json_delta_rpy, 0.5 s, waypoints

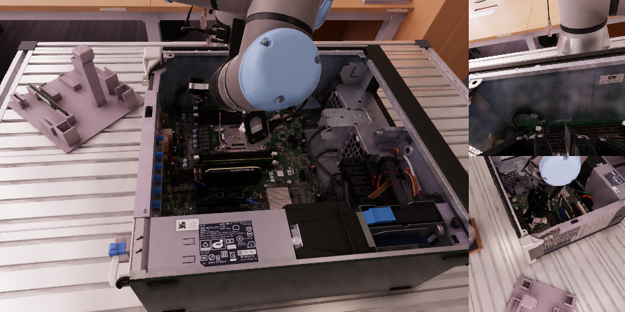R 280 -78 79, -67 -14 -72, 1 98 -20, 24. Camera 738 -127 483, -60 13 -79, 12 99 7

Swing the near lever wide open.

{"arm": {"position": {"x": 1.1, "y": -14.3, "z": -1.1}, "rotation": {"roll": -0.1, "pitch": -0.2, "yaw": 0.1}, "grip": 0.27}}
